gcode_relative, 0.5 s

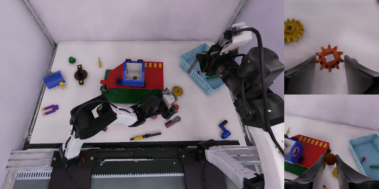R 276 -227 427, 95 29 -14, 29 -96 0, 20. L 241 -192 62, 37 -89 -26, -91 -40 8, 47. Camera -89 -10 837, 47 -2 -88, -2 -100 1

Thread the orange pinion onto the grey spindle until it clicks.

T1 G91 G1 X-16.2 Y51.6 Z-24.7 A-3.4 B7.8 C10.2 S0.0
T2 G91 G1 X-31.1 Y24.0 Z39.6 A-7.0 B-0.6 C-10.0 S1.0
